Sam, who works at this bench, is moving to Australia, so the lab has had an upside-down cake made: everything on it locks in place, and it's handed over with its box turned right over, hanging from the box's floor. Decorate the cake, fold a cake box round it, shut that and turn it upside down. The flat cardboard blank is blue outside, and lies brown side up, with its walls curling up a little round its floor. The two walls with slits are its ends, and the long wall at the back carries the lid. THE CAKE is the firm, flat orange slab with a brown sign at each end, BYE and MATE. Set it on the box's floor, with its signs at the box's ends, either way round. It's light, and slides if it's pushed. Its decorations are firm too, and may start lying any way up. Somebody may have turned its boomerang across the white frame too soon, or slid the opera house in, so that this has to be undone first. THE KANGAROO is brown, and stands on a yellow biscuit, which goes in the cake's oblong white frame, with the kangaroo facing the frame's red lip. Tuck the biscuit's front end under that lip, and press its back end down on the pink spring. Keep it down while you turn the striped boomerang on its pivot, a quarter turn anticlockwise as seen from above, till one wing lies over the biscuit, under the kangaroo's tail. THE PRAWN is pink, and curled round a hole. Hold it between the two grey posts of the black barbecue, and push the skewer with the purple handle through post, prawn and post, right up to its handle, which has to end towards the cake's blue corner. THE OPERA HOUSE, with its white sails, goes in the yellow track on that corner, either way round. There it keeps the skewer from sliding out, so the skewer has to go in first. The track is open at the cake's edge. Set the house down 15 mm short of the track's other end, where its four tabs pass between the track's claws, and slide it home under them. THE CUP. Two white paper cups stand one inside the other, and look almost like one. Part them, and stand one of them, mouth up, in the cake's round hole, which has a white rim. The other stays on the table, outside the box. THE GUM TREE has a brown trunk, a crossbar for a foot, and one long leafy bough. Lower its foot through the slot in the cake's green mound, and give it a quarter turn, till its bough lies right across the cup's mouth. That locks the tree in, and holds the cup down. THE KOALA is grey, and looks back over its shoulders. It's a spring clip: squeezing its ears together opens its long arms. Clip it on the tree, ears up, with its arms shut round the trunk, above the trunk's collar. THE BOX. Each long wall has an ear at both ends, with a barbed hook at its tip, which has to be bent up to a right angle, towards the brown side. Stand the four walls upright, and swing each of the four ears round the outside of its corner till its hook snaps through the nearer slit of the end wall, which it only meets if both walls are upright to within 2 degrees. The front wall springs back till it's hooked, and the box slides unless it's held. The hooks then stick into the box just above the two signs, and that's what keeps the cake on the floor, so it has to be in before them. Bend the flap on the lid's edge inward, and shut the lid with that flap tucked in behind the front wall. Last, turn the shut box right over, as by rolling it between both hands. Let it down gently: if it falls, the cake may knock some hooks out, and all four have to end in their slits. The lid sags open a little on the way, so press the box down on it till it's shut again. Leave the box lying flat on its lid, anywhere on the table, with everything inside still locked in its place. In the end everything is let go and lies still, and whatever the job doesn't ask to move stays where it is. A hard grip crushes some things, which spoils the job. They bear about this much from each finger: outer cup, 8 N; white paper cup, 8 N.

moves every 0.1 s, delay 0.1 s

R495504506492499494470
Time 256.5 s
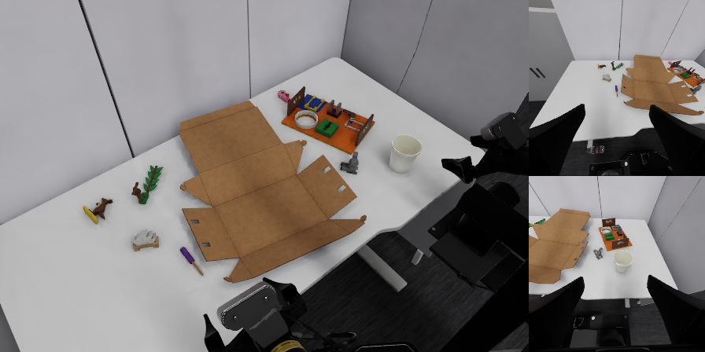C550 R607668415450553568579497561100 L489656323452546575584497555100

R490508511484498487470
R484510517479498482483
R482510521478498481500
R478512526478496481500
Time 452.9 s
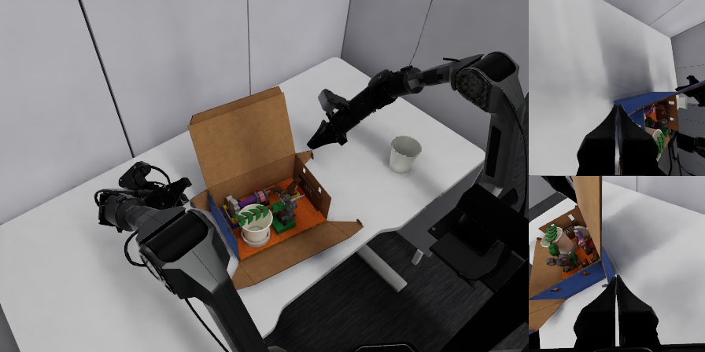C550 R530695444426563478493525597000 L455698403538570560573437527000

R504511476 L518502489
R502506481 L515499493
R499505482 L517499496
R498504483 L517499498
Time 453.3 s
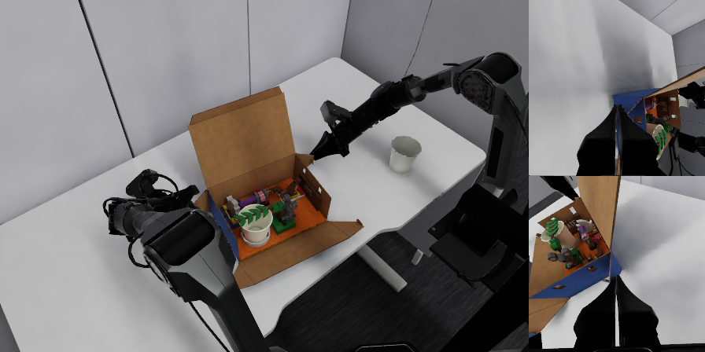C550 R531698438426564479495525597000 L459699399537570561573438527000

R497504483 L518499499
R497503484 L517499499
R498503487 L514499500
R497502487 L513499501
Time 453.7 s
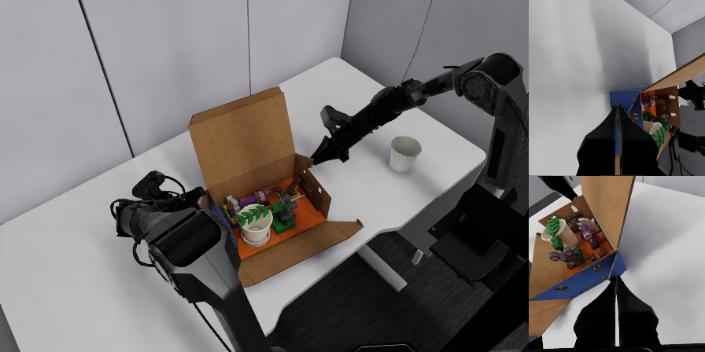C550 R531699435426564480495525597000 L462699399537570561574438527000

R495502486 L513499501
R494502485499497500500 L514499501
R495502486499497500500 L514499501
R496501488 L511499501
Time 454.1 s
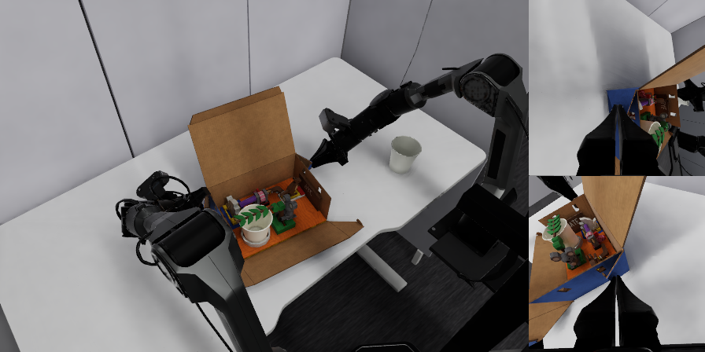C550 R530700433426564480495525597000 L464699399537570561574438527000

R497501490 L508499501
R498500491 L507499500
R498500492 L507499500
R499500492 L506499500
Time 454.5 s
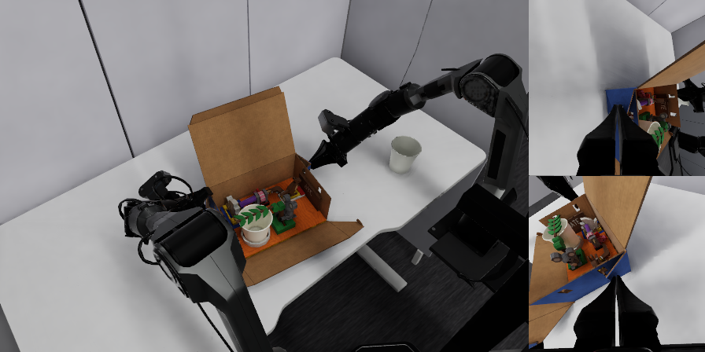C550 R529700433426564480495525597000 L465699399536570561574438527000

R499500493 L505499500
R499500494 L503499500
R500500496
R500500497
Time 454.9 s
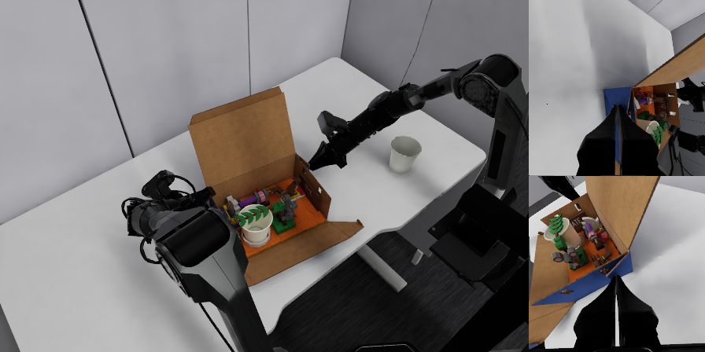C550 R529700431426564479494525597000 L467699399537571561574439527000

hold
hold
hold
hold
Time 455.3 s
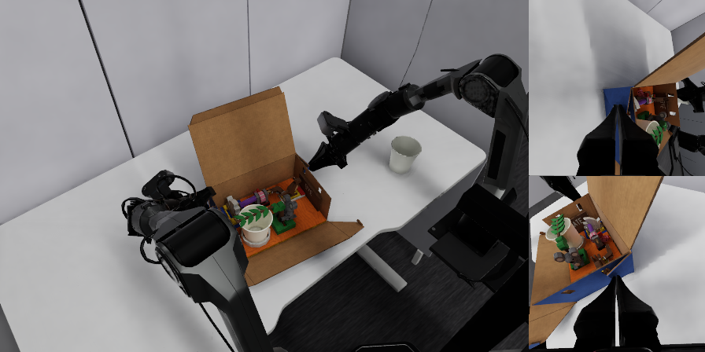C550 R529700431426564478493526596000 L467699399537571561574439527000

hold
R498499498 L504500501
R497498495499499501500 L508499501500502499500
R495498493 L511499501500502498500
R494497493499499501500 L513498501500503497500
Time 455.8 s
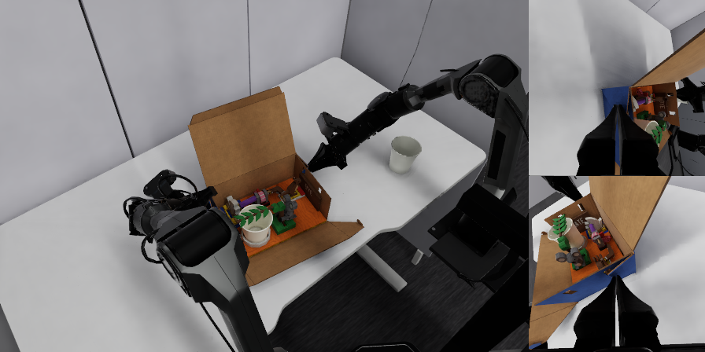C550 R529700430426564477492526596000 L468699399537570561574438526000

R494496492498498501500 L515498501500503497500
R492496491498498502500 L518497502500504496500
R491495489498498502500 L522497502500505496500
R489494487498497502500 L525497503501506495500
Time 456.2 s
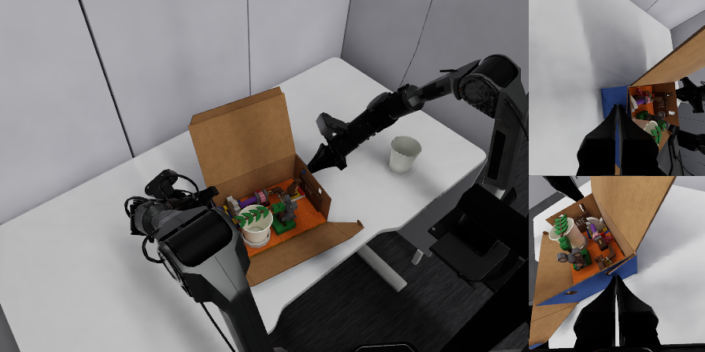C550 R528700429427563476491526596000 L469699399538570560574438525000

R490494489497498502500 L523497502500505495500
R489493489497498502500 L525497502500506494500
R489493488497498503500 L527497502500506494500
R487492486497497503500 L530496502500506494500
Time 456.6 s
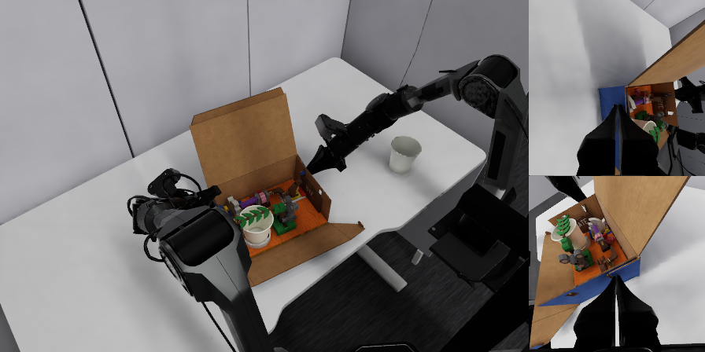C550 R528700428427563475490527596000 L470698399538570560575438525000

R487492485497496503500 L532496503500507493500
R486491484497496503500 L534496503500508493500
R486491485497496503500 L534496503500508493500
R486491485497496503500 L533496503501508493500
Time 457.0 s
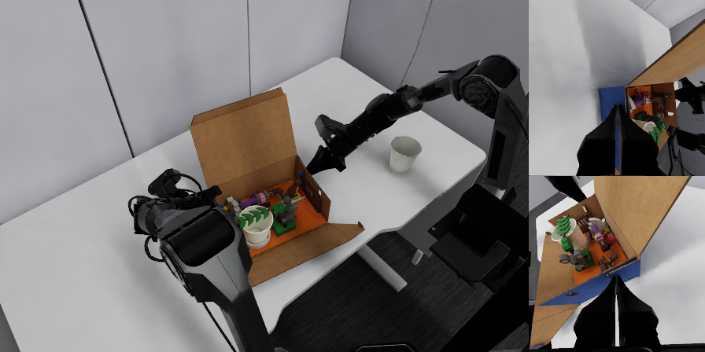C550 R528700427427563475490527596000 L470698399537570561575439526000

R487491485497496504500 L534496503500508492500
R487491485497496504500 L534496503500509492500
R487491485497496504500 L534496503500509492500
R487491485497497504500 L534495503500509492500
R487491485497497504500 L534495503500509492500
R487491485497496504500 L534496503500509492500
R494490490498497503500 L527494500500507493500
R502489496499498502500 L520492497500506495500
R509488500499499501500 L513490495500504496500
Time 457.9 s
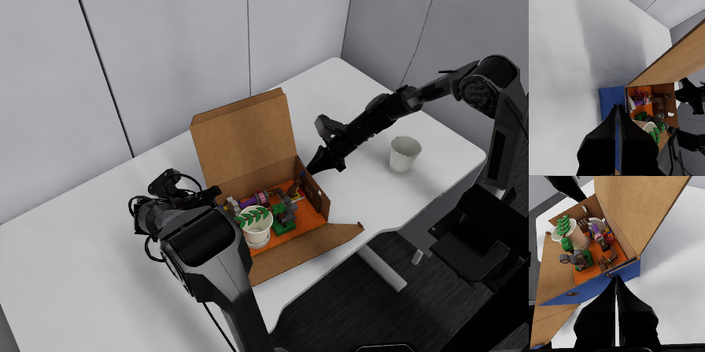C550 R528699427427564475490527596000 L470698399537570561575439526000

R514487506500500500500 L506489493500503497500
R510489507 L497490491500501499500
R506494508 L488493490499499501500
R518496498501504497500 L487496491
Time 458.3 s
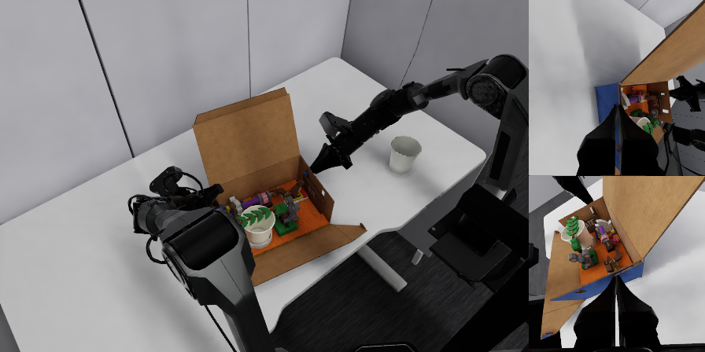C550 R530696426428563472487528595000 L472695398540569561574437523000

R532495488503505495500 L488500493498498501500
R543494481504505493500 L506489486490502505500
R546495481505505492500 L522477478482507509500
R546496482505506491500 L537476470478509514500
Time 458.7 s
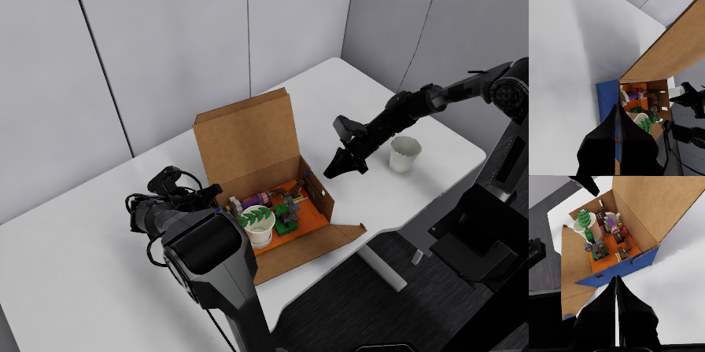C550 R540693418430566472488528595000 L473692395539572557576440525000

R546496482505506491500 L544480468478510519500
R545496483506507491500 L541495469485507522500
R545495482506506491500 L538507470490504523500
R530497492505506494500 L536520471496502526500
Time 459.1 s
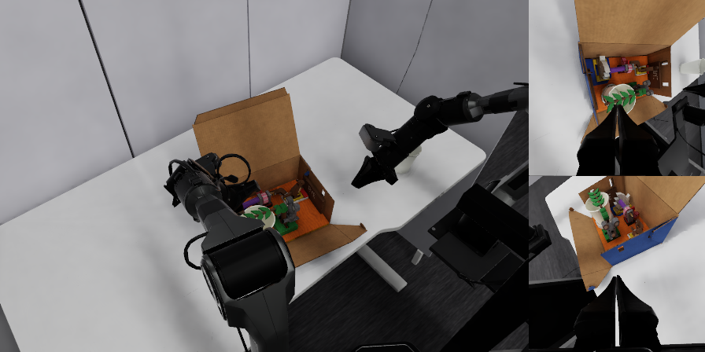C550 R555691409436573477493525597000 L490686385530589535589460524000

R515500500503504497500 L535524475502501529500
R504501505502503499500 L537527477505501531500
R500500506502503500500 L536526480507501531500
R500500507502503500500 L522515491507500522500
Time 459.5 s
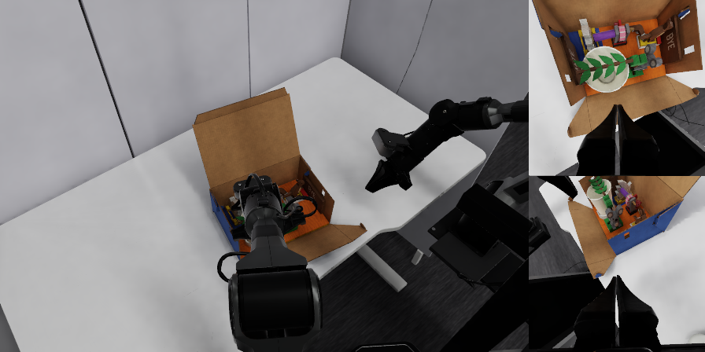C550 R561691406438576479495523597000 L507696372499595530598495518000

R500500507502503500500 L523514492508500521500
R499500507502503500500 L516507497507500514500
R499500506 L527514491507501518500
R499500504 L534521484505502524500
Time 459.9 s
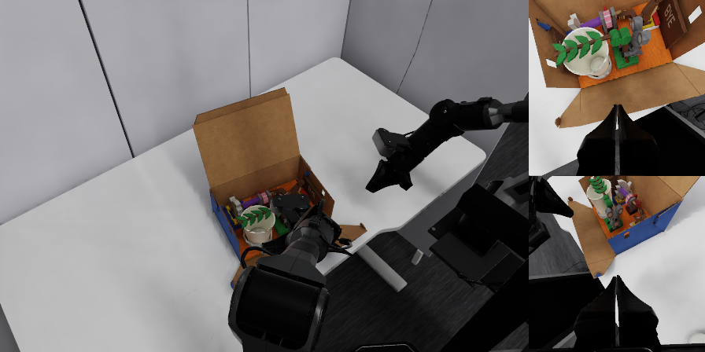C550 R561691406438576480496523597000 L515699369483592536598511517000

R499500503 L542526477506502529500
L526517486506501521500
L511507497505499511500
L501500506503499504500
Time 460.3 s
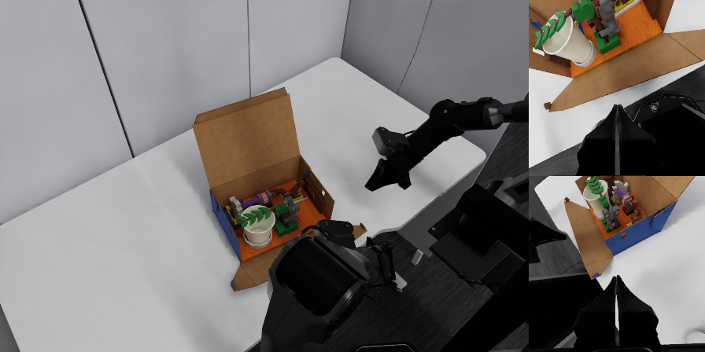C550 R561691407438576482498522598000 L526706361463584540593535513000

L500499508502499501500
L501499508
L501499507
L501499506
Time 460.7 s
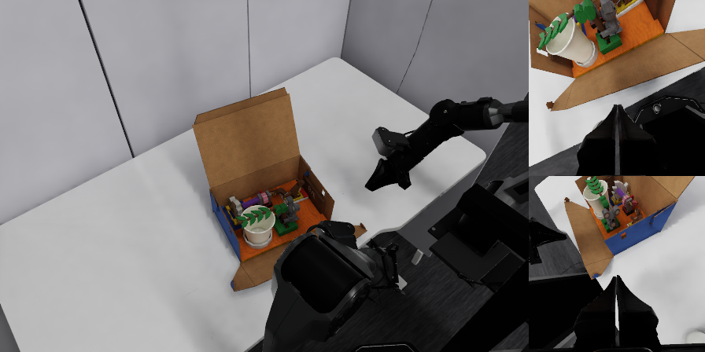C550 R561691407438576482498522598000 L526706361461583540592537514000

L500500504
L499500503
hold
hold
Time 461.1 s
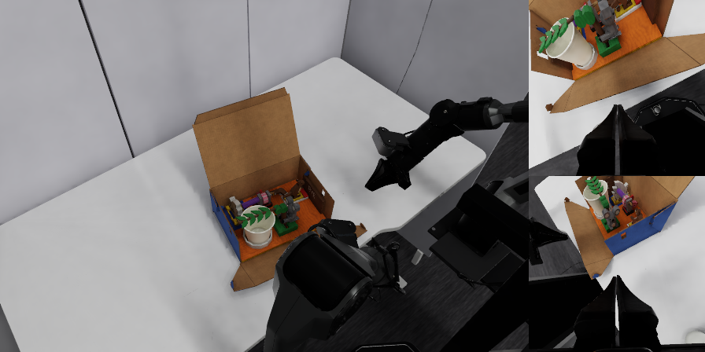C550 R561691407438576482498522598000 L526706362461582541592537514000

hold
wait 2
L497510504
L493521509
L490521513501500500500
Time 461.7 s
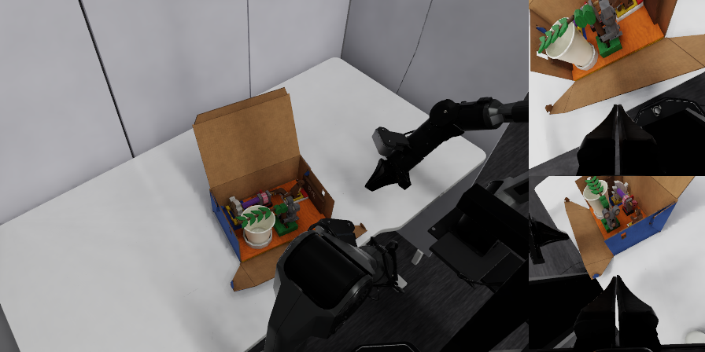C550 R561691407438576482498522598000 L526707364460582541592537515000

L488517514
L488501513
L489489513
L490480515
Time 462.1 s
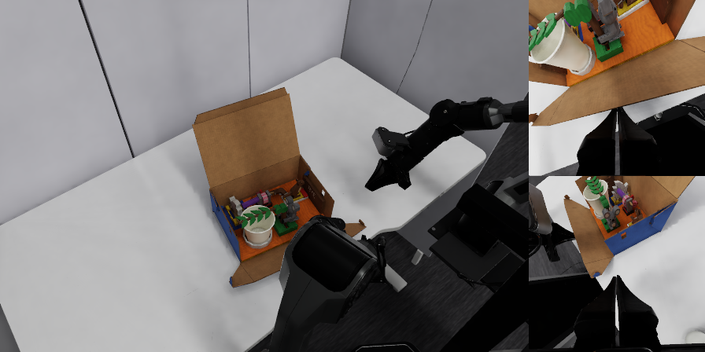C550 R561691407438576482498522598000 L522711369460582541592537516000

L491476517
L489475518
L489476518
L489480518
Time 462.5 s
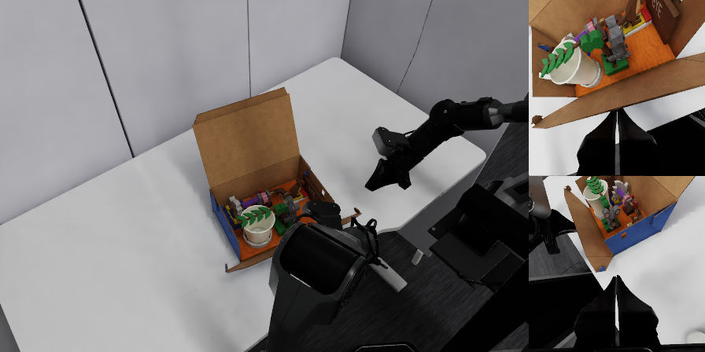C550 R561691407438576482498522598000 L519704375461582542592537514000

L490484515
L492487513
L494489509
L495491508
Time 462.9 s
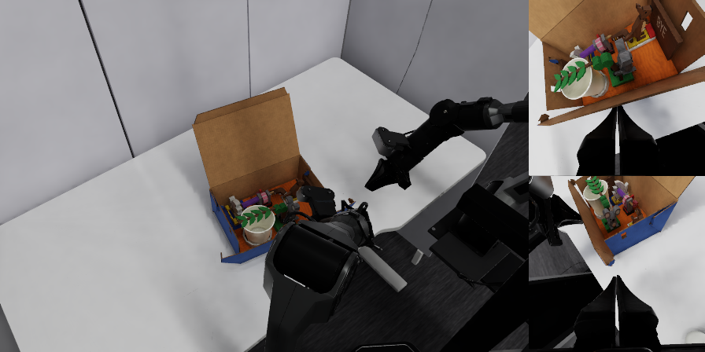C550 R561691407438576482498522598000 L517701380461582542592537514000

L495493507
L495493507
L495495508
L496496508
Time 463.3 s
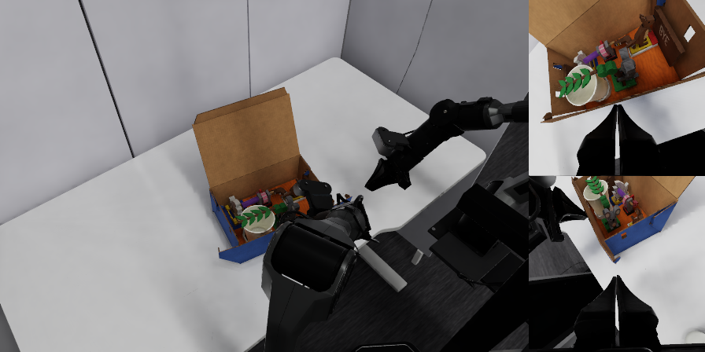C550 R561691407438576482498522598000 L515699383460582542592537514000

L496497507
L498498504
L499499502
hold
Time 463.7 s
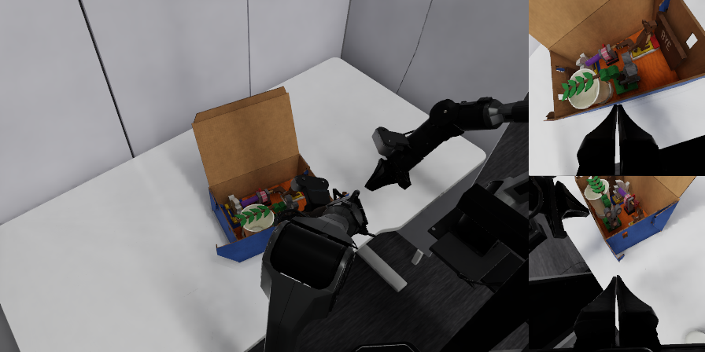C550 R561691407438576482498522598000 L514699384460582542592537515000

hold
hold
hold
hold
hold
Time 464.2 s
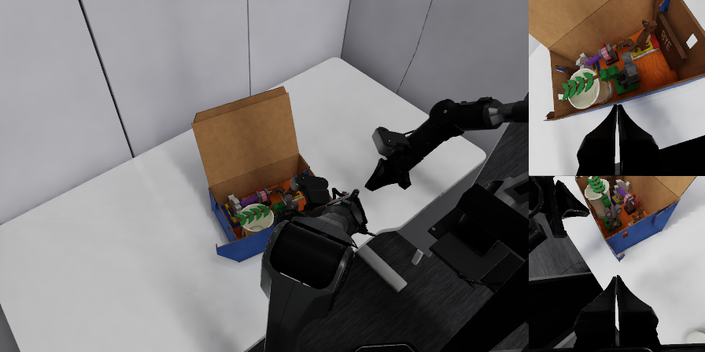C550 R561691407438576482498522598000 L514699384460582542592537515000

R491508497
R482516493500501500500
R477522492
R477525492
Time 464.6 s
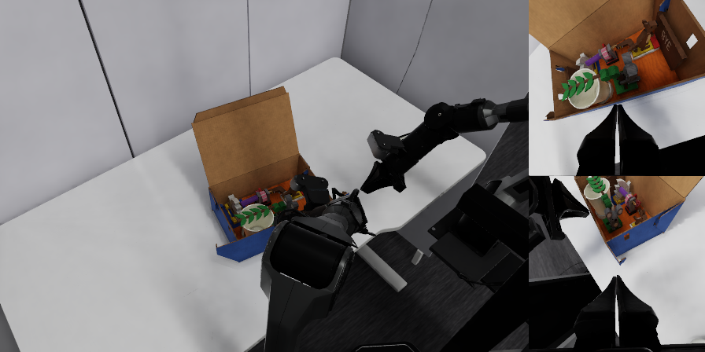C550 R557693406438576482498521598000 L514699384460582542592537515000

R481520499
R484514506
R484507510
R482502513
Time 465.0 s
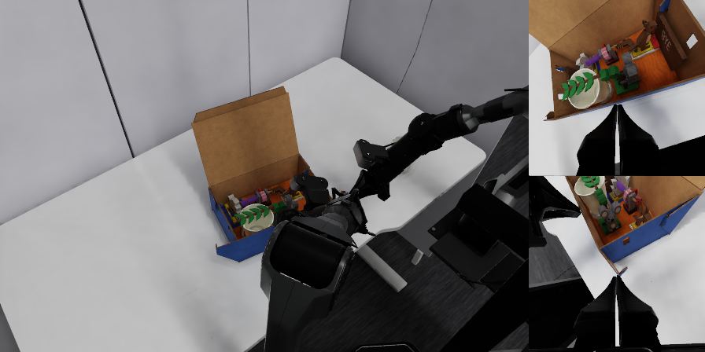C550 R551699407438577483499521598000 L514699384460582542592537515000

R480501512
R481501509
R485501506
R487500504
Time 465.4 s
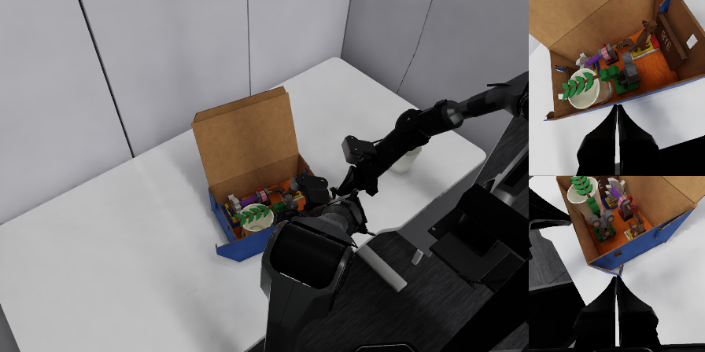C550 R545699410438577482498521598000 L514698384460582542592537515000

R489500502
R489500501
R490500501
R490500500
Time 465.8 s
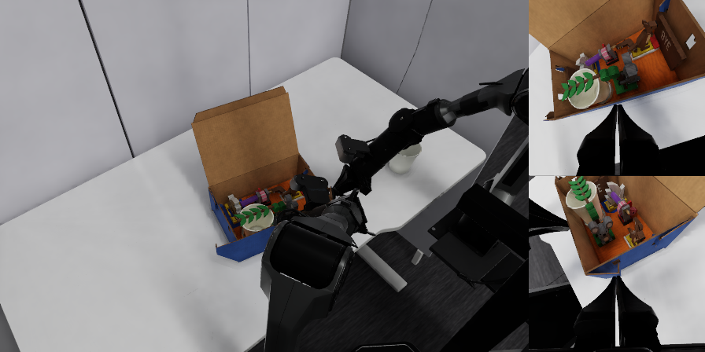C550 R542699411438577482498521598000 L514698384460582542592537515000

R490500499499501501500
R492500499
R495500499
R497499500
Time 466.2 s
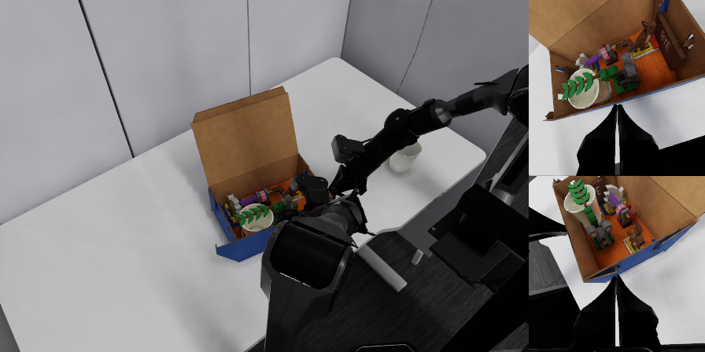C550 R540700411438576483499521598000 L514699384460582542592537515000

R497499499
R497500499
R497499499
R498500500
hold
